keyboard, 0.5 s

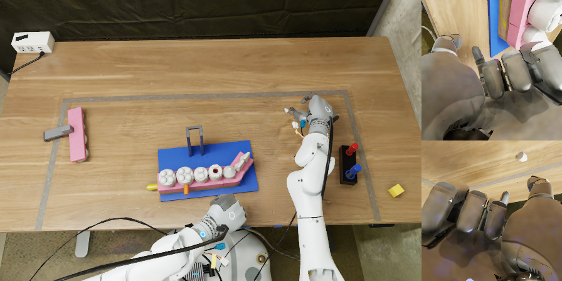R 287 961 567, -27 86 43, -82 3 -57, 36, tips -66 -141 228, -61 -187 229, -31 -146 129, -10 -149 126, 9 -156 117. L 51 991 217, -13 92 38, 70 -19 68, 21, tips -49 149 217, -48 179 218, -20 149 122, 1 151 118, 20 157 110. Camera 1036, 0 91 42, 100 0 0

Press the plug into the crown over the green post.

R> a4 f18 w6 z2 L> z2
